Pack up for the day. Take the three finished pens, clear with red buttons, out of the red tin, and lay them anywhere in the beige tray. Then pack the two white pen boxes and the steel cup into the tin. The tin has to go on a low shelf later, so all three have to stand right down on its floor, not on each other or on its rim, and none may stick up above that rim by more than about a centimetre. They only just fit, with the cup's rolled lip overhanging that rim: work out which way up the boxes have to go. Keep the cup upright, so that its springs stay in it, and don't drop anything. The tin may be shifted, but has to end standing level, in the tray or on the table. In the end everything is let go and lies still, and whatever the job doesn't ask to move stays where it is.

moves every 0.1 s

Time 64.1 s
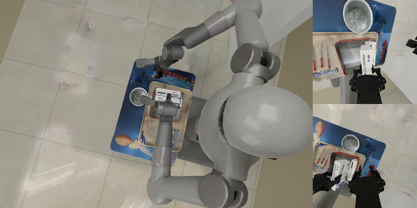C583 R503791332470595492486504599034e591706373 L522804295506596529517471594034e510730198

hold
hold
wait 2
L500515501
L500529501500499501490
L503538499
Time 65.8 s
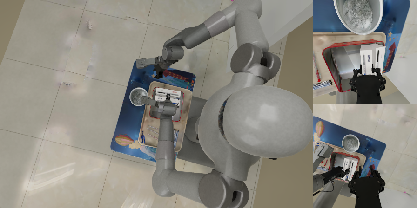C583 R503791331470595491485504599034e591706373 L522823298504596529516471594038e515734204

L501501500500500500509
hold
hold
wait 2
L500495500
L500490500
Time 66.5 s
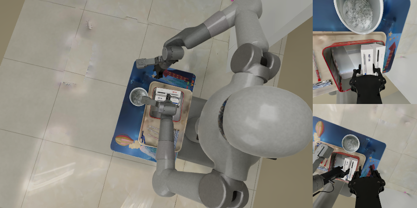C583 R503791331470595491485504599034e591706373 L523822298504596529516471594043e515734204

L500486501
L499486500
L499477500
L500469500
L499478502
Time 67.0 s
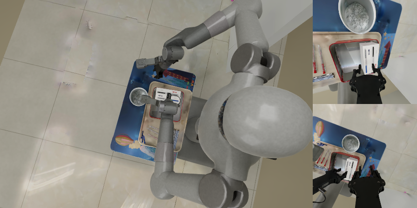C583 R503791331470595491485504599034e591707373 L523813298504596529516471594043e513733201

L499492502
hold
hold
R489509494500499497500 L496490491500501502500
R479519489500498493500 L492481483500502504500
R475519487499497493500 L491479482500502504500
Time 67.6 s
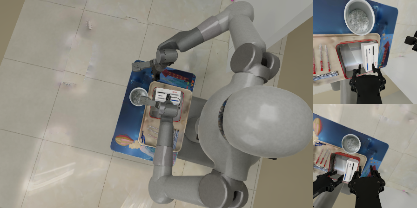C583 R499796329477597491483505598034e584712369 L521807294502596528518472594043e511731197

R475517489499497494500e461511488 L489485477500502506500
R475519490500498494500e458505488 L486489471500502508500
R474519490501497493500 L486492465499503508500
R474519488500497493500 L486492466500503508500e492482470
R474519489500497493500 L486492466500503508500e493481470
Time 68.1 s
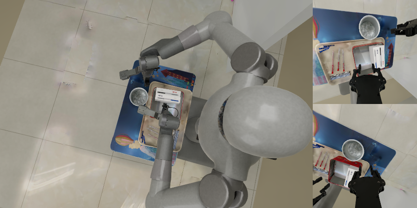C583 R487806323490599489479509597034e563717361 L513802279490595529526474593043e508724183

R475520489500497493500e454494480 L485492466499503508500
R474519489500497493500e452488478 L486492466499503508500
R473518493501497494500 L487492466499503508500
R473518492501497494500 L487492466499503507500
R485511496501499496500 L487492466500503507500
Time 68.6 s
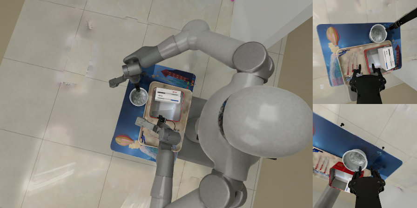C583 R476816317502599488475513596034e543714349 L505798262478593529533479592043e509716168

R493502500 L486492466500503508500
R500501502e492489502 L487493465499503508500
Re491487502 L487492466499503508500
R498499507 L487492465499502507500
R499500505 L488492465499502507500
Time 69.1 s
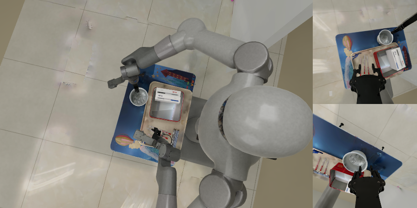C583 R475816317503599488475512596034e539711348 L498794246466589530540485590043e515705153

R499500503 L487492466499503508500e522480472
R499500502e495492501 L488493466499503508500e524480474
Re493490501 L488493465499502507500
R499500504 L488493465499502507500
R499500502 L488493465499502507500
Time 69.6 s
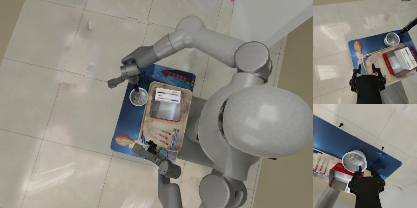C583 R475816317503599488475512596034e537708348 L490790229454583531547492588043e525694141

L488493468499502507500
L493496478499501504500
Re494491500 L495497482499501503500
Re493489499 L494496484500501504500
R498499504 L493497483500501504500
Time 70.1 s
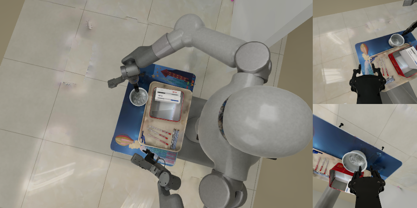C583 R475816317503599488475512596034e536706348 L485787219448579533550497587043e532686136

L496499486
L497499488499500502500
L497499490
Re495493499 L498499492499500501500
Re494491498 L498499493500501501500
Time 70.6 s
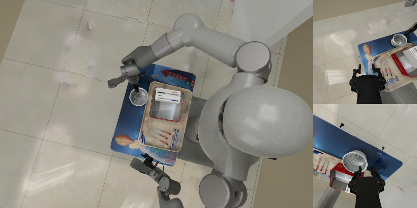C583 R475816317503599488476512596034e535705348 L484786215446578533550499586043e535683135

R499500502 L498499494500501502500
L498499492
L499500494
L500501496
hold
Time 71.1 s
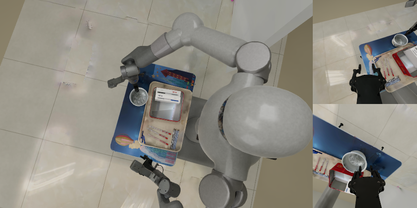C583 R475816317503599489475512596034e534704347 L483786212445577533551500586043e536682134

hold
hold
R500511499
R500523497
R503523497
R503517498
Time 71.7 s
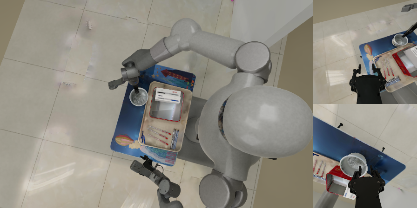C583 R475823316503599488475512596034e533707343 L483786212445577533551500586043e536682134

R501513500
R502513499
R502508500500500499466
R502503500500500499466
R501500501501500500477
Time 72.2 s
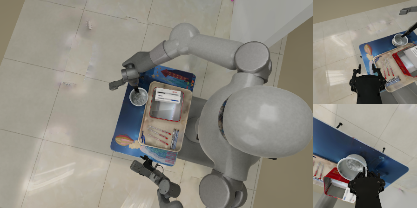C583 R475827316503599488475512596004e532709340 L483786212445577533551500586043e536682134

hold
hold
hold
R501495501
R501489501
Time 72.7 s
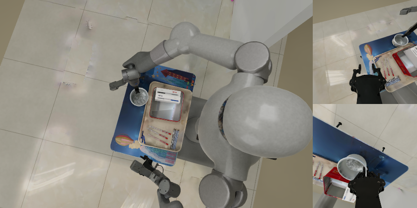C583 R476826316503599489475511596004e532708341 L483786212445577533551500586043e536682134

R499479501
R498473500
R497482500e498486509
R497493500e497492502
R499499501
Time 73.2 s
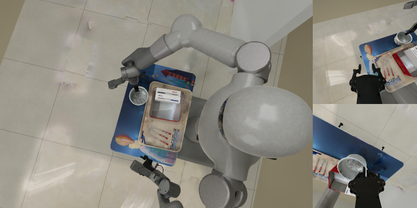C583 R475819316503599489476512596004e533703346 L483786212445577533551500586043e536682134

hold
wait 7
R500476500500494500497
R500452500500488500497
R499444501500484501497
R503449499500482501497
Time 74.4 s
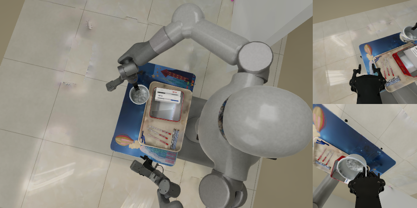C583 R476802315505599489458512590004e533693352 L483786212445577533551500586043e536682134

R515468490500482500497
R523484483500483500497e498475505
R520496487500489499497e496482500
R518502489501491500497
R523508484500489500497
